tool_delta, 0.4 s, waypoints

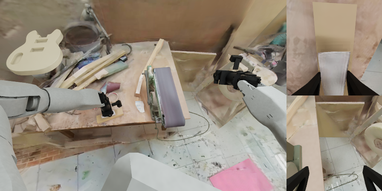R 417 574 485, 5 65 76, 100 1 -7, 78. L -240 920 426, 6 100 3, 34 0 -94, 38. Base. Head 24 58. Camera 968, 0 85 53, 100 0 0

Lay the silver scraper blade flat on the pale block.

R500500500500500500501 L503498505500501500496 B500500500
